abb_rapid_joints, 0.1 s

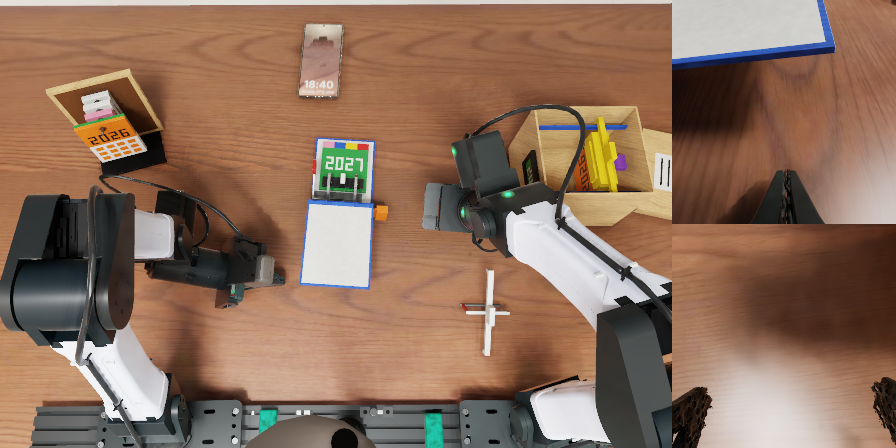R joints 17 88 46 -25 6 20, 322 -179 66, 39 -1 -92, -7 -100 -2, 93. L joints 0 109 35 -24 61 100, 214 113 28, -6 -87 -49, -100 6 1, 0. Camera 3 20 883, 34 0 -94, 0 -100 0
T_ROB_R: MoveAbsJ [17.1,87.9,45.8,-25.0,6.3,19.8], vmax, fine, tool0;
T_ROB_R: g_MoveTo 92.8;
T_ROB_L: MoveAbsJ [-0.2,108.9,35.5,-24.4,60.9,99.7], vmax, fine, tool0;
T_ROB_L: g_MoveTo 0.0;

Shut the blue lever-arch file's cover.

T_ROB_R: g_MoveTo 92.6;
T_ROB_L: MoveAbsJ [-0.7,109.7,35.5,-23.8,62.1,99.7], vmax, fine, tool0;
